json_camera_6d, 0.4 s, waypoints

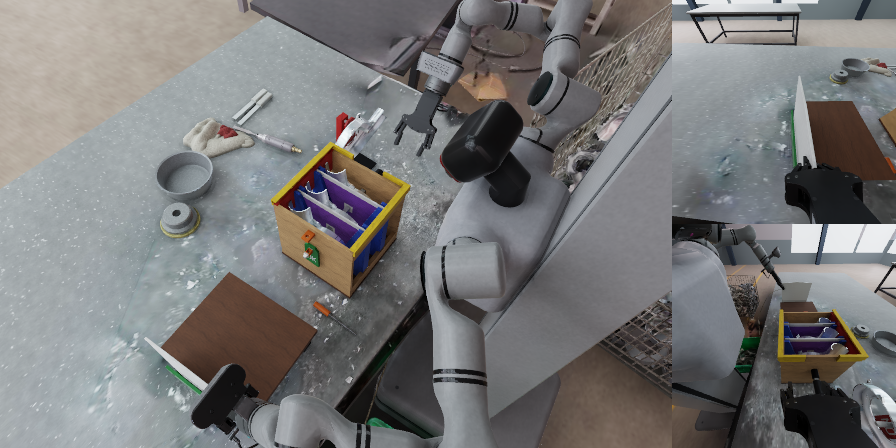R 180 -194 1115, -38 86 35, -81 -49 32, 59. L -200 339 856, -47 20 86, 56 -69 47, 5. Camera 1090, 0 -56 -83
{"right": {"position": [0.180, -0.194, 1.115], "rotation": [-0.449, 0.159, -0.879, -0.808, -0.493, 0.324], "gripper": 0.059}, "left": {"position": [-0.200, 0.339, 0.856], "rotation": [-0.684, -0.698, -0.211, 0.557, -0.687, 0.466], "gripper": 0.005}}

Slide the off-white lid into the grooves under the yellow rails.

{"right": {"position": [0.180, -0.194, 1.115], "rotation": [-0.447, 0.157, -0.881, -0.809, -0.492, 0.322], "gripper": 0.060}, "left": {"position": [-0.201, 0.328, 0.838], "rotation": [-0.684, -0.697, -0.215, 0.556, -0.689, 0.465], "gripper": 0.000}}
